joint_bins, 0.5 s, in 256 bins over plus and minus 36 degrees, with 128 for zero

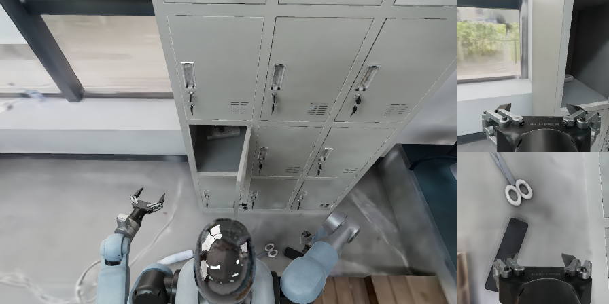R joints 5 49 -129 60 49 10 8, 352 -451 157, 25 7 -97, 97 -9 24, 85. L joints 95 -62 -71 -135 -40 34 22, 418 330 708, 93 -25 -28, -26 -97 0, 104. Camera -101 -7 1778, 56 1 -83, 2 -100 0

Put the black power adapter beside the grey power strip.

101 146 121 104 195 120 120 209 128 128 128 128 128 128 128 255
